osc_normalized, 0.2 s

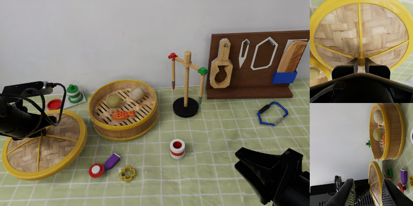R 223 -115 187, 79 57 -20, -16 -12 -98, 25. L 377 347 107, 45 5 -89, -13 99 -1, 13. Camera 18 20 539, 71 4 -70, -1 -100 -7

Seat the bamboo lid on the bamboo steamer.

[0.000, 0.000, 0.000, 0.000, 0.000, 0.000, 0.52, 0.099, -0.025, 0.115, 0.002, -0.037, -0.019, 1.00]
